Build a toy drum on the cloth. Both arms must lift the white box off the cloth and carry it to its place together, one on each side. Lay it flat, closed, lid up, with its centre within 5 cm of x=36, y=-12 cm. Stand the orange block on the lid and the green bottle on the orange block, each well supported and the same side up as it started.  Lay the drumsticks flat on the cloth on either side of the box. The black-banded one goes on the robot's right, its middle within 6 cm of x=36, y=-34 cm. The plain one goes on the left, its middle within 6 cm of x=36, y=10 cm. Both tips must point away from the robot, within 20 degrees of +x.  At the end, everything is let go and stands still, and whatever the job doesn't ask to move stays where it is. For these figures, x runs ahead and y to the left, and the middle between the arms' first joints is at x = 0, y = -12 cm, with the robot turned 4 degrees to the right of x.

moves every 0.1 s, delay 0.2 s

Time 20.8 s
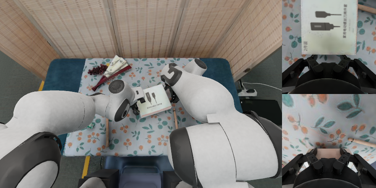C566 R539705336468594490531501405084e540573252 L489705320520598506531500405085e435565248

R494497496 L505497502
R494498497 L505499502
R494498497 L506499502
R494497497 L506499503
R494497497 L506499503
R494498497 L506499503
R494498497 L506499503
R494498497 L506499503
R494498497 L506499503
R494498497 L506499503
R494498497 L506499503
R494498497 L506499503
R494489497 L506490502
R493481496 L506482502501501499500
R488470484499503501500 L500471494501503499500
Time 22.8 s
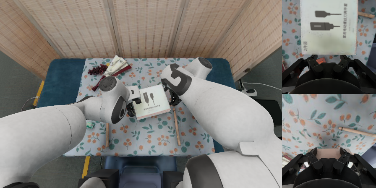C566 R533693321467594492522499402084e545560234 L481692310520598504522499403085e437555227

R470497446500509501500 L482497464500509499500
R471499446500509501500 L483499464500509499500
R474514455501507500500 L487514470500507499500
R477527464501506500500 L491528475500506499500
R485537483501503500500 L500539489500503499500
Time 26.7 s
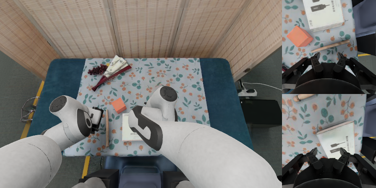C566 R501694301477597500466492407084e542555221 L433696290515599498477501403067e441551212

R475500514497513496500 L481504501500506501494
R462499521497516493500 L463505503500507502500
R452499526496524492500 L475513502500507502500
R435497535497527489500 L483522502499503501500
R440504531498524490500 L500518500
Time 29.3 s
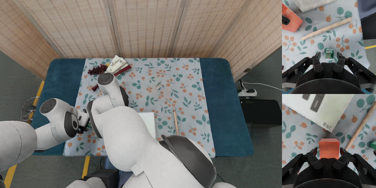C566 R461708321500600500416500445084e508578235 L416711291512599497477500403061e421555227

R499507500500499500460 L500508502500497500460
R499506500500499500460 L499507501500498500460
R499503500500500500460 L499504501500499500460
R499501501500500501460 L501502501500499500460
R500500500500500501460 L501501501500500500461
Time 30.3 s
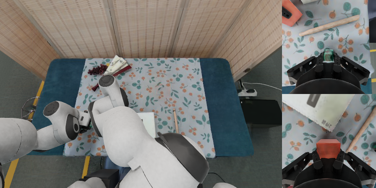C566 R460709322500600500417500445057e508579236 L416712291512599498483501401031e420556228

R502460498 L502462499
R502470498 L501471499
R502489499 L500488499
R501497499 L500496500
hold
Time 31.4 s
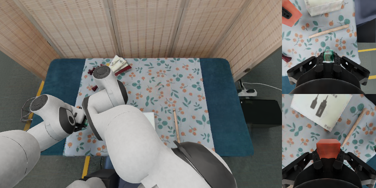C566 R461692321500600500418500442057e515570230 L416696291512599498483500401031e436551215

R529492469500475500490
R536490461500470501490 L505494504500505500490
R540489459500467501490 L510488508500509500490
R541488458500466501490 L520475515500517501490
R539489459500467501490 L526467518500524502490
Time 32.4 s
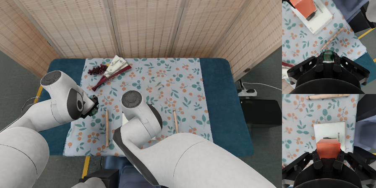C566 R492688289500600499500499400057e544553215 L435674305508599493430500429031e443551208

R501516500 L513483510499513500490
R499511501 L504495504499506500490
R499509500
R499507499 L498501499
R499505499
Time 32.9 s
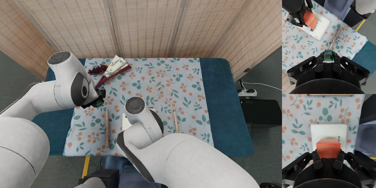C566 R493696288501600500503500400057e541554217 L442666309507599490417501445031e443551208

R499503500500500501528
R499502500500500501528
R499501500500500500528
R500501500500500500522
R500500500500500500513
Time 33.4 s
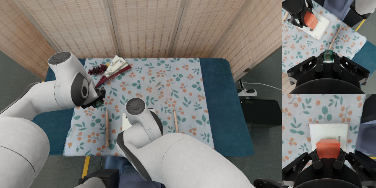C566 R493697288500600500503500400072e539555218 L441666309507599490417500445031e443551208

R500501500500500500505
hold
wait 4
R500490500
R500480500
R508460500 L508501496500502500490
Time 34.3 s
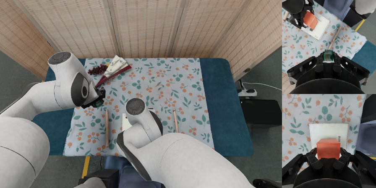C566 R493697288500600500503500400085e543554216 L441666309507599490417500445031e443551208

R516448500 L517502493500505500490
R542460503 L536503485501510500490
R561479503 L547504481501514500490
R574499505 L557505476501516500490
R569499505 L561506475500517499490
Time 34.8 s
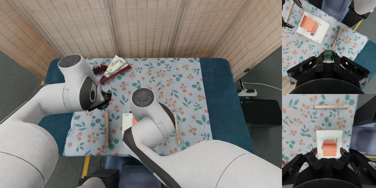C566 R508679290500600499502499400085e559551207 L454668304504599489410499457031e446551204

R562499505 L562506475500518499490
R559500503 L561506475500518499490
R542500502 L552510479500515499490
R529499501e504501491 L544516483499512499490
R511500500e498500496 L527523491499507499490
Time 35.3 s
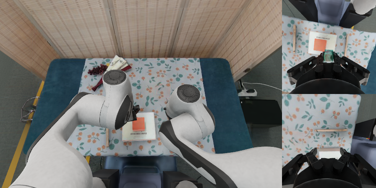C566 R539678293500600500502500400085e571551200 L485671291501599489401499488031e449552200

R503501499 L516525497500504499490
R498501499 L505521500
L503517500
L502512500
L501510501
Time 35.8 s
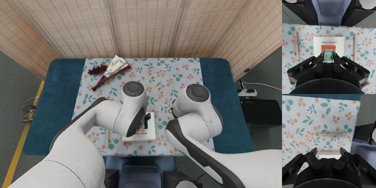C566 R542678293500600500503500400085e572551198 L493682288501599488400500496031e447552208

L500508501
L501506501
L501503500500500500530
L501501500500500500530
L501500500500500500530
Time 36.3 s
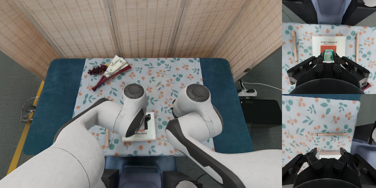C566 R542678293500600500503500400085e572551198 L493685288501599488400500496031e446552212

L501500500500500500522
L501500500500500500513
hold
hold
hold
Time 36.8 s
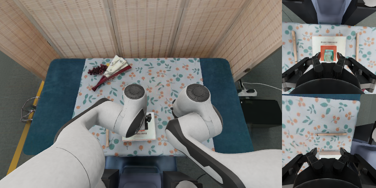C566 R542678293500600500503500400085e572551198 L493685288501599489400500496061e446552211

L500492500
L500483500
L497465500
L495454498
L474457498501501500500
L454468498502501500500
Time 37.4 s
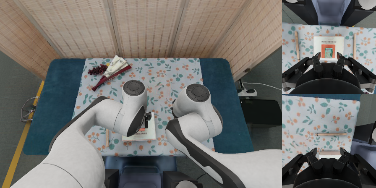C566 R542678293500600500503500400085e572551198 L492673288500599489400500496061e448552202

L438488499503500499500
L438498499504500499500
L439503498505500499500
L437501499505501500500
L442499499504501500500
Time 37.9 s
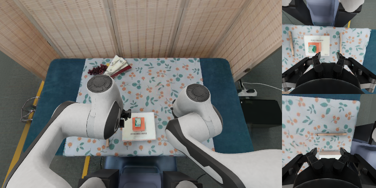C566 R542678293500600500503500400085e572551198 L463665289500600495400500495061e450554184

L450500501503500500500
L470507500
L486514499
L499511500
L500504501
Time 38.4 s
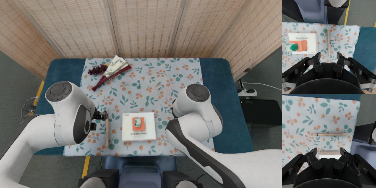C566 R542678293500600500503500400085e572551198 L442668288500600499400500496061e449555180

hold
hold
hold
hold
hold
hold
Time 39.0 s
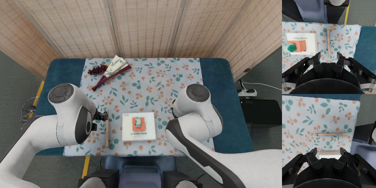C566 R542678293500600500503500400085e572551198 L442669289500600500400500496061e448554182

hold
hold
hold
hold
hold
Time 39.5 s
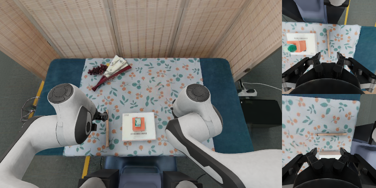C566 R542678293500600500503500400085e572551198 L442669288500600499400500496061e448554182

hold
hold
hold
hold
hold
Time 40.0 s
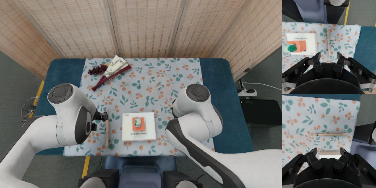C566 R542678293500600500503500400085e572551198 L442669288500600499400500496061e448554182

done
